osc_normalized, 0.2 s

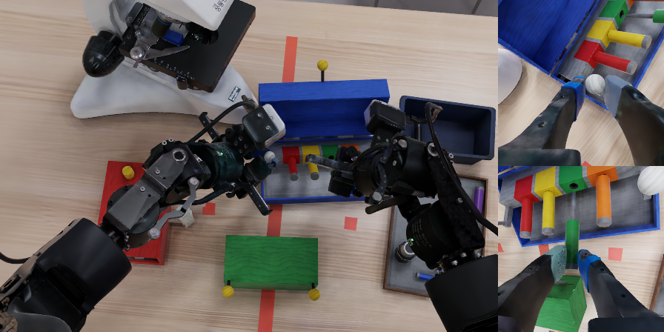R 326 -91 84, 21 28 -94, -10 -95 -30, 12. L 355 14 79, 43 -55 -72, -79 -61 0, 15. Camera 37 13 890, 35 3 -94, 9 -100 0

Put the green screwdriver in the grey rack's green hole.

[0.025, 0.006, 0.003, 0.004, -0.050, -0.008, 1.00, 0.000, 0.000, 0.000, 0.000, 0.000, 0.000, 0.91]
